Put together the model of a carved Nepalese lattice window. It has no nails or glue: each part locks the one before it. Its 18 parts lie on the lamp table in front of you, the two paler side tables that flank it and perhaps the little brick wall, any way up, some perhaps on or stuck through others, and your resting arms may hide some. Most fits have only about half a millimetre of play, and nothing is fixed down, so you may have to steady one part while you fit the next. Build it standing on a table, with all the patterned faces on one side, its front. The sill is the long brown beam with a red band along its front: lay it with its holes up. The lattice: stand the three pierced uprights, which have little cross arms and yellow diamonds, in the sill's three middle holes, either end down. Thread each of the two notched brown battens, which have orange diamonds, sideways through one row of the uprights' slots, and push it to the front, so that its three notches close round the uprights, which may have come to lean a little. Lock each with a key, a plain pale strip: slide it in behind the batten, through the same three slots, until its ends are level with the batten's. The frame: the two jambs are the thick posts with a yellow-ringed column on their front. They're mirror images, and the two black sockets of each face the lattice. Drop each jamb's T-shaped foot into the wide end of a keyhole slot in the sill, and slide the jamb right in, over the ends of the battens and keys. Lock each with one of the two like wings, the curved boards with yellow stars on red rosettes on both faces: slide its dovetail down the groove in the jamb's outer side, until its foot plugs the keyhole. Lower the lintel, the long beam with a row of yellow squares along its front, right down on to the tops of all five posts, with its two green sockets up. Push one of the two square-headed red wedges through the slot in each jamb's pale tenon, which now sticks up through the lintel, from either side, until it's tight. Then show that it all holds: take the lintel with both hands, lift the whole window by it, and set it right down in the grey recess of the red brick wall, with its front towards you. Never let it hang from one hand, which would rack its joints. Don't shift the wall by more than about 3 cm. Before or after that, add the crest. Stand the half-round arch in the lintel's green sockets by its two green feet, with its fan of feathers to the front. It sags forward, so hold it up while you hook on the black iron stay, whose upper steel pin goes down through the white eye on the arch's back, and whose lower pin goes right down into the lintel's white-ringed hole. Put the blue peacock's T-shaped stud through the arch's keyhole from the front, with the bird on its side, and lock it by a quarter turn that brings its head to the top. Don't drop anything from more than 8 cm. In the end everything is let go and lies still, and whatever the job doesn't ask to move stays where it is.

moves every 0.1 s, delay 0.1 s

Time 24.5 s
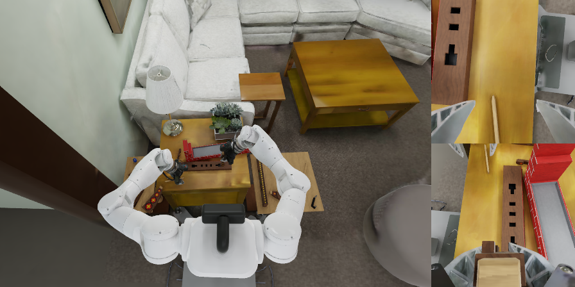C560 R512805395450586497494500600024e586733329 L453827376524597504511502401070e402731305

R525497499 L524499512500502504500
R525497498501500500490 L521501514500502504500
R529496495 L523504518499502506500
R538497495500499499490e523487491 L533503522500503506500
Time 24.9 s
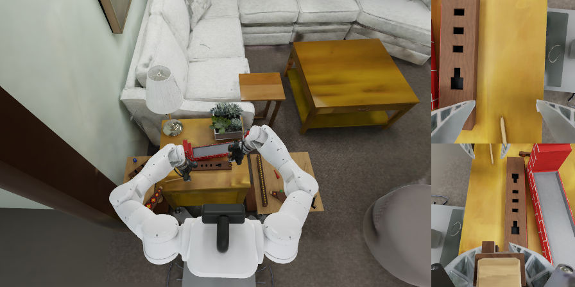C560 R523804393450586497493500600024e593731326 L463828381517599502509501400070e411734314

R526498497e516487496 L521501516501501504500
R527496500 L519503516500501503500
R530494498 L520506522499501505500
R538495496 L528506526500502506500
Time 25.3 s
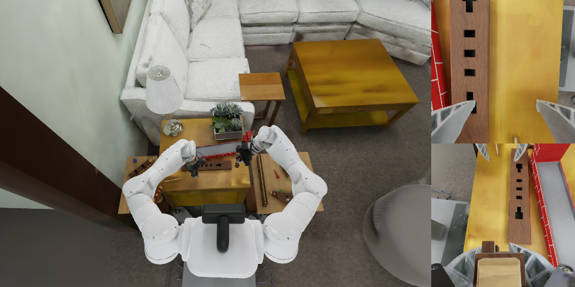C560 R534802391450587496492500600024e600727323 L472830388511599502507501400070e422735323

R526497498 L518503518500502504500
R525498498500500500490 L516504517500502504500
R529496495e514486493 L517507524500501505500
R535496496e516484492 L524507525500502505500
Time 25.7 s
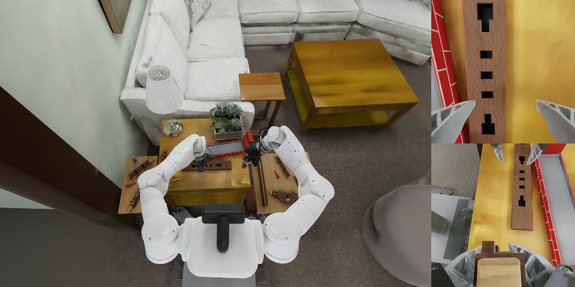C560 R544801389450586495491500600024e605725319 L481832396505600501504501400070e436735331

R528496500501500499490 L515504519500501504500
R522496500 L505501509
R520498498 L499500504
R519498499 L498500502
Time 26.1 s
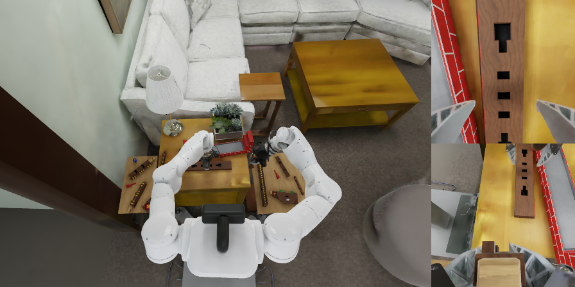C560 R554800388450586495490500600024e609721316 L486834401501600500503500400070e450734336

R515497499
R512498499e505489500 L499500502
R510498500e504488501 L499500502
R511497502
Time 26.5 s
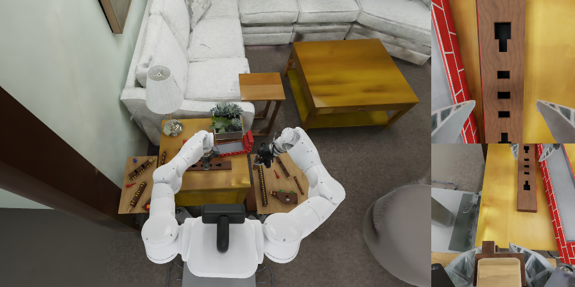C560 R559799387450586495490500600024e611719315 L486834401501600500503500400070e450734336

R508496503 L499499502
R507499500 L499499502
R507499499
R507500499500499499490
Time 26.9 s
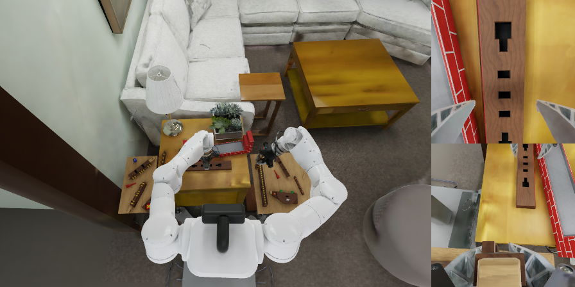C560 R562798387450586496491500600024e612717315 L486834401501600501503500400070e450734336

R505500500e501492502
R503500501e501493502
R502497503
R501498502
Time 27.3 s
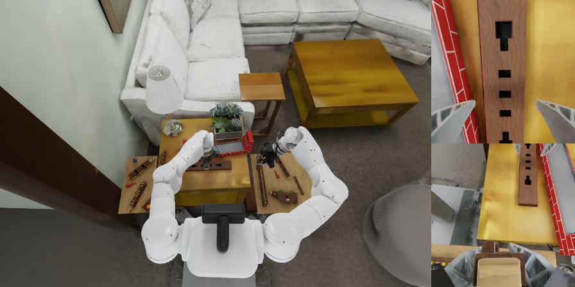C560 R563798387451587495490500599024e612715315 L486833402500600501503501400070e450734336

hold
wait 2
L501509500
L501519501499500500500
L500522498
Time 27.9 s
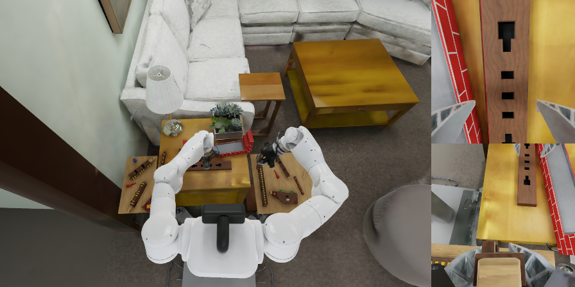C560 R563798387451587495490500599024e612715315 L486835402500600501502501400070e452734336

L500519497
L500516497
L500515497
L500510497499499500460e515501499
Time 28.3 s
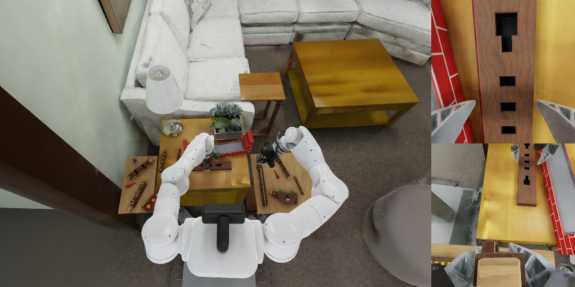C560 R563798387451587495490500599024e612715315 L486842402500600501502501400070e459736335

L501504497499499500460e509500500
L501501499499499500460
L501501499499499500460
L501501499500499500460
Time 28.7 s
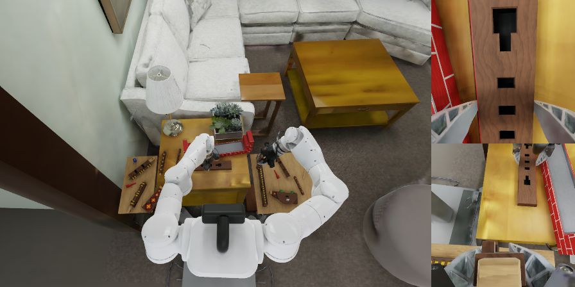C560 R563798387451587495490500599024e612715315 L486844402500600500503500400058e461736335

L501497498
L500493498
L500481499
L500471500
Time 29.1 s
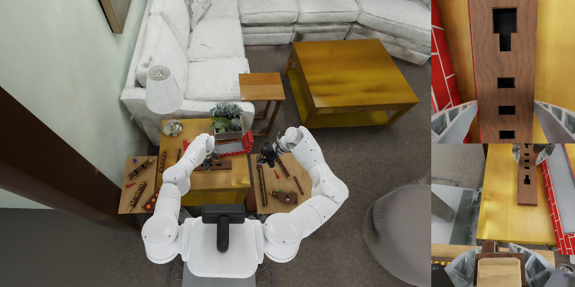C560 R563798387451587495490500599024e612715315 L486842401499600500504500400058e459736335

L500479503
L500492502
hold
hold
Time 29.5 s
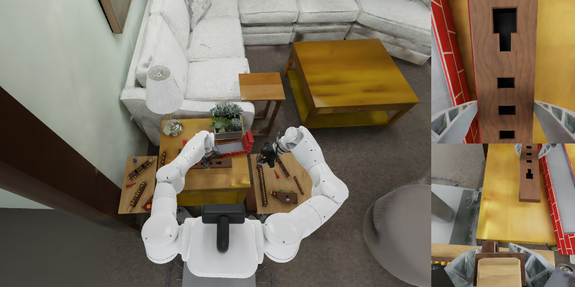C560 R563798387451587495490500599024e612715315 L486835402500600500504500400058e453734336

hold
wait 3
L508495489499507499490
L516489477499514497490
L515491479500513497490
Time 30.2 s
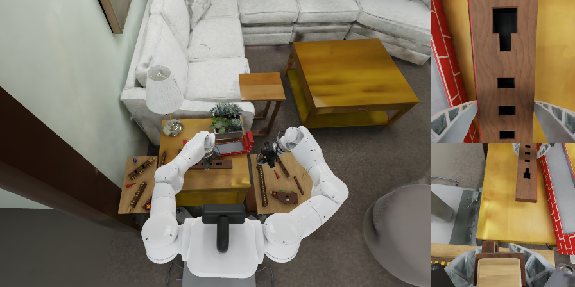C560 R563798387451587495490500599024e612715315 L488834399501600499498499400058e450734336

L511492478500514498490
L511491474500517498490
L512490472500520497490
L509491473501520498490
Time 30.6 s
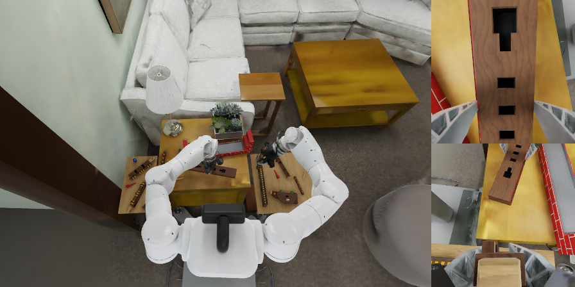C560 R563798387451587495490500599024e612715315 L493830389504600499475500403058e440734334

L505493475501520498490
L504494476501520498490e481488498
L501495479501519499490e483487499
L499494482502520499490
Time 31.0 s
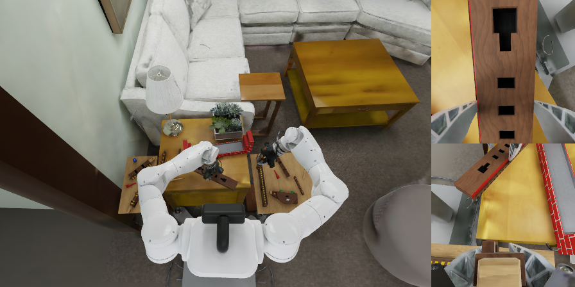C560 R563798387451587495490500599024e612715315 L496827379507600498448502414058e432732332

L499495485502519499490
L499497485502519499490
L498497487502520499490
L498497487501519499490
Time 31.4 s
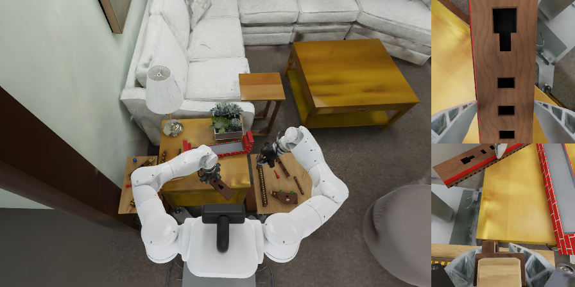C560 R563798387451587495490500599024e612715315 L495826372507600499426505433058e427729331

L497498489502519499490
L498499491502519499490e491489500
L497500491502519499490e493489501
L497500493502519500490
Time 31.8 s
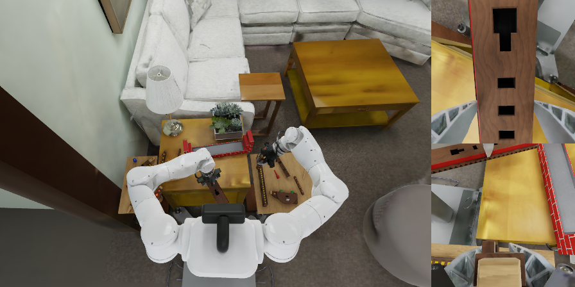C560 R563798387451587495490500599024e612715315 L494825367508600499410507456058e423726330

L496501494502519500490
L498501495502519499490
L498501496501519500490
L498502497501519500490
